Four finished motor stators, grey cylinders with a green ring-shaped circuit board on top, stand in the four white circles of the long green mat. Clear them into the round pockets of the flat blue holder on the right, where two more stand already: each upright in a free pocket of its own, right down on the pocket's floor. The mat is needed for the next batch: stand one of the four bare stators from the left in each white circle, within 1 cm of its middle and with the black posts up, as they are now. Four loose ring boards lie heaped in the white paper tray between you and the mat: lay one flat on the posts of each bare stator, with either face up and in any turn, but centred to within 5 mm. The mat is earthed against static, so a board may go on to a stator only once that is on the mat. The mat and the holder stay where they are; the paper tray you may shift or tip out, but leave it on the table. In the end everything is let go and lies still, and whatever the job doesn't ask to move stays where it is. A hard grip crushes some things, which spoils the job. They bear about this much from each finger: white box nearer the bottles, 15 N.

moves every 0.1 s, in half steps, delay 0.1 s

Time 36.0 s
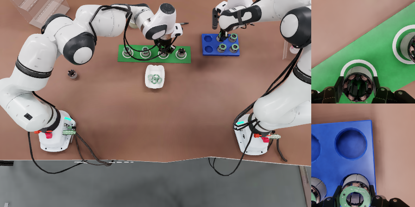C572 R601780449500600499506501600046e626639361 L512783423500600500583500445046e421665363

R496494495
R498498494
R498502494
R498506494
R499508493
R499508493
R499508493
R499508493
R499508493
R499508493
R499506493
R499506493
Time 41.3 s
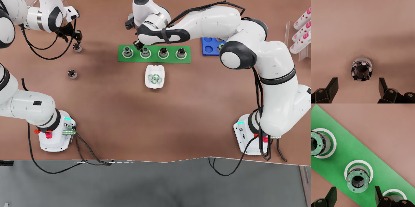C572 R484769422499600500575500566064e578663358 L378769430497600499599502485064e371623344

R497508510 L501510502503500495500
R496510511 L500510500
R495508509 L500508497
R496504508 L502506499
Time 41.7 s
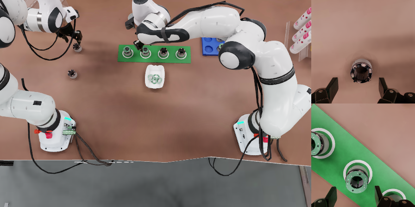C572 R485770422501600499576500565064e577665359 L378770430499600500599501485064e371624344

R497500505 L504502499
R498496501 L504500499
R500494500
R502496499
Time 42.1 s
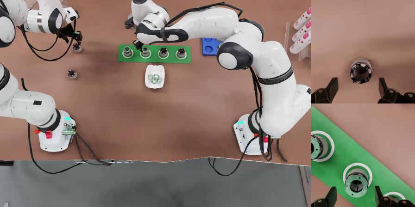C572 R484771423500600500576500565064e576667359 L379771430500600500599500485064e371624345

R503498498
R504498499
R504498499
R503498498
R503498498
R503498498
R502516499 L502512499
R500532500 L503524500
R500548500 L503546498
R500562500 L503562498
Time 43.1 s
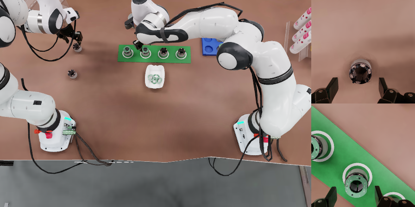C572 R484772423501600499576500565064e576667359 L379772430500600501599500485064e371624346

R496560501 L502566499
R494552502 L502560499
R492534503 L501548502
R491518505 L502534503
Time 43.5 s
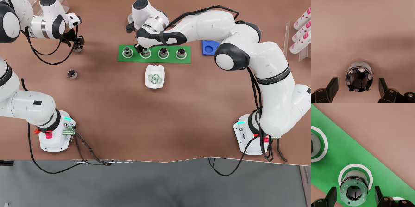C572 R485779423502600499576499566064e575670360 L379780429500600500599500484064e371627351

R491508505 L502520506
R491504505 L503510508
R491504505 L502504509
R491504505 L502502509
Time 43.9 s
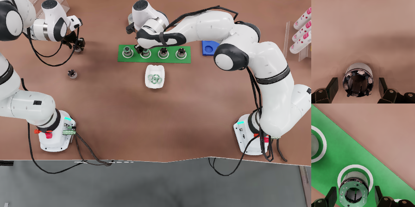C572 R485780423502600499576499566064e575671361 L379783429500600500599500484064e372628354

R492504503 L502502509
R497506502 L503502508
R498506501 L502502506
R500506500 L502504503
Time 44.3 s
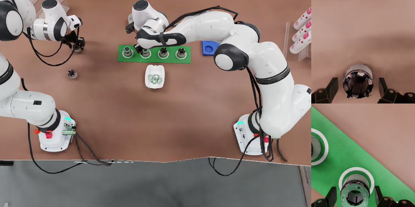C572 R484780423501600500576500566064e575671361 L379783429500600501599500484064e372629354

hold
hold
hold
hold
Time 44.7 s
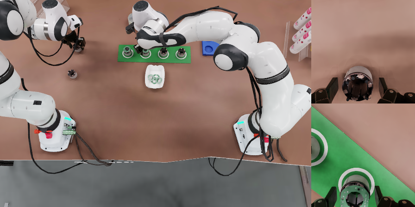C572 R484781423501600500575500566064e575671361 L379784430500600500599500484064e372629355

hold
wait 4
R502498499500500500460 L499496498500500500460
R502498499500500500460 L499496498500500500460
R502498499500500500460 L499496498500500500460
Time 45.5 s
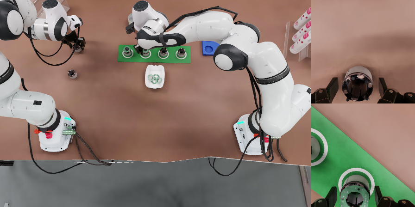C572 R484781423501600500575500566055e575671361 L379784430500600500599500484056e372629355

R502496499500500500460 L499496498500500500460
R502496499500500500460 L500496497500500500460
R502496499500500500460 L502496499500500500460
R502482499 L502478499500500500460
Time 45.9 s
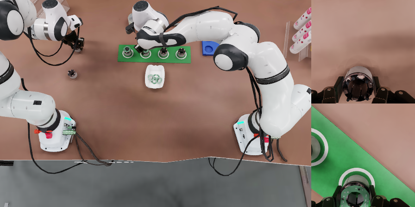C572 R484781423500600500575500566047e575671361 L379784430500600500599500484047e372629355

R502466499 L502462499
R502432499 L500422500
R502400499 L501388502
R537378499499488498490 L540374499
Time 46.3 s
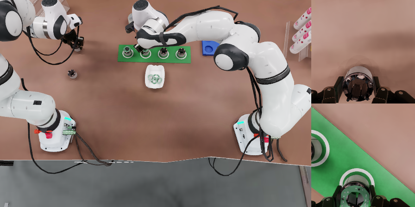C572 R483778424500600501575500566047e576670360 L379780430500600499599500484047e372627352

R572370497499474498490 L579372493
R622402495496460498490 L631410488
R663440490494452499490 L662448486
R687470487494448499490 L678482486
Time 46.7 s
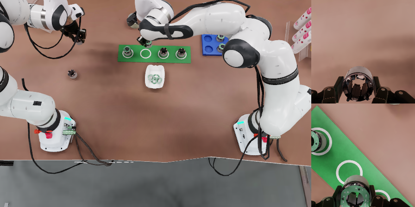C572 R491763427500600502565498576047e582659358 L391764429500600500599500485047e373622341

R694486484494446499490 L679500491
R692490481497446500490 L674506497
R685486478498446501490 L670508505
R677482479498446501490 L670510511
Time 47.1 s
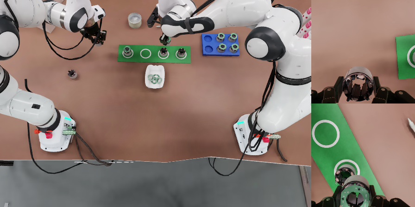C572 R519763429501600500541499591047e597645357 L420761425502600500599499485047e379623340

R676478480498444501490 L669510514
R673478483500444503490 L672512514
R671478487500446503490 L675512514
R668478486500452503490 L676512516
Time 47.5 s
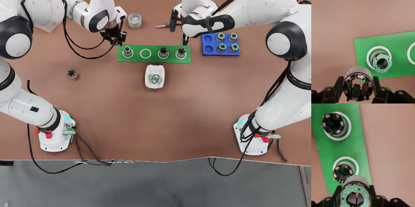C572 R546763430502600500511500599047e609635352 L447761423502600499599498485047e386627345

R662478486498458504490 L677512517
R644484485499474506490 L664526520
R630490486499486506490 L650542521
R590512487499496506490 L604570525
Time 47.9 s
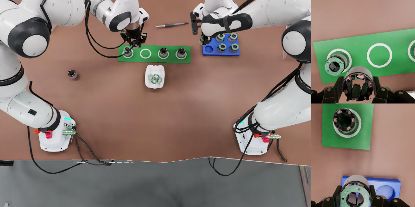C572 R572763430502600500490500599047e618630346 L473761421502600499599498485047e396633352

R557532488 L562592527
R523538490499502506490 L525594528
R501540494499502506490 L506582531
R490534500 L502560532507500502490
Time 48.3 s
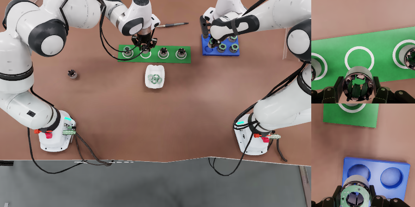C572 R583768429502600500488501599047e621629345 L484772420501600497599499485047e404642358

R489530506 L502542529507502502490
R492518509 L506524526508502501490
R493508511 L507514525508502501490
R494502512 L506510523508502501490
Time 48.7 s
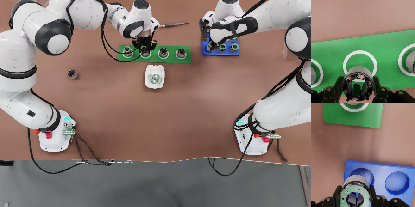C572 R582773427501600499488501599047e621630347 L483778421500600496599499486047e406645361

R494498512 L505510522510502503490
R494498512 L503510520510502503490
R496498511 L503510520508502501490
R497498510 L504510518506502501490
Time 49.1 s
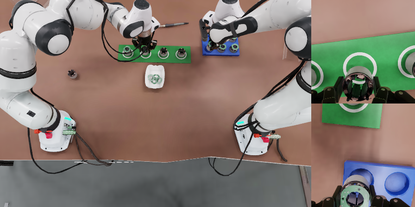C572 R582773428500600499488501599047e621630348 L483778422500600498599500486047e406646361

R496498508 L503508513
R497500505 L502506509
R497502502 L501502504
hold
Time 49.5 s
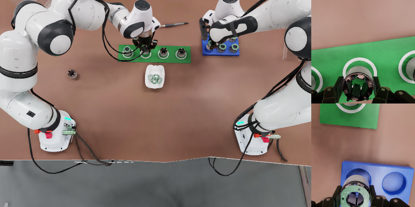C572 R582772429500600500488500599047e621630348 L484779424500600500599500485047e407647361

hold
hold
hold
hold
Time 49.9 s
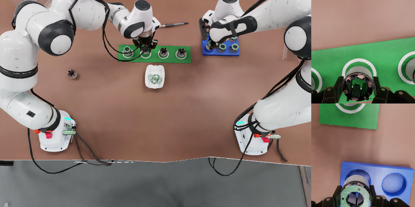C572 R581773429500600500488500599047e621631348 L484779424500600500599500485047e407647361

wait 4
R500498500 L499506496
R500498503 L499512496
R499500506 L499518496
R499502508 L498522494
R499506506 L499524496
R498510504 L498522497
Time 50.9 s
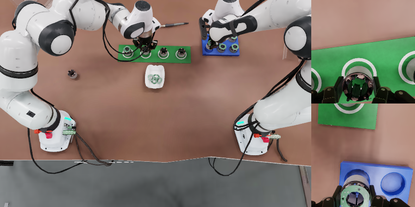C572 R581773430500600500489500599047e621631349 L484780424500600499599500485047e407647362

R500514503 L498516497
R500516503 L498512497
R501516504 L499508498
R501516504 L499508498
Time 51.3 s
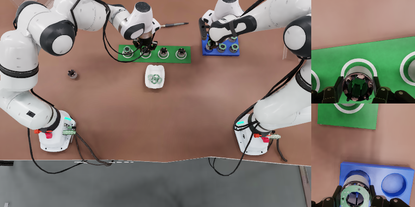C572 R581774429500600499489501599047e621631349 L484782423500600499599500485047e408648362

R499516506 L499508498
R501514507 L498508497
R499514508 L498506497
R499516508 L498504497
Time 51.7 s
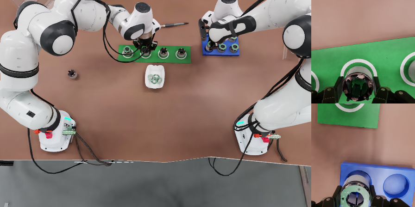C572 R582775429500600498489502599047e621632350 L484783423500600500599500485047e408648362

R499516508
R496516508
R496516508
R496516508
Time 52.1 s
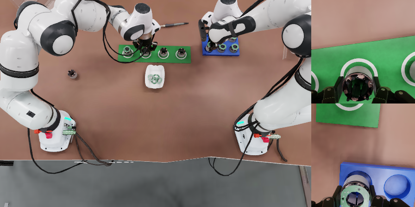C572 R582777429500600498489502599047e620632351 L484783423500600499599500485047e408648362

R497514510
R499510508
R499508508
R499506508
